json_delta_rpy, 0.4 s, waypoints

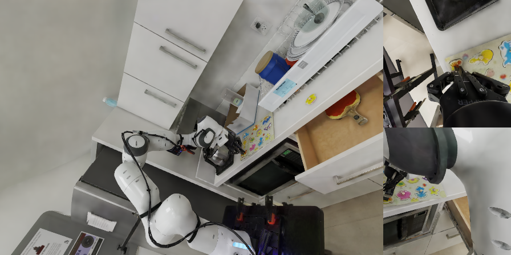R 514 174 27, -12 21 -97, 97 -17 -15, 11. Camera -26 -774 567, 49 86 -16, 31 -34 -89

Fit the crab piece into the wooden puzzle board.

{"arm": {"position": {"x": 2.7, "y": -1.9, "z": 0.1}, "rotation": {"roll": 0.0, "pitch": 0.1, "yaw": 0.0}, "grip": 0.00}}
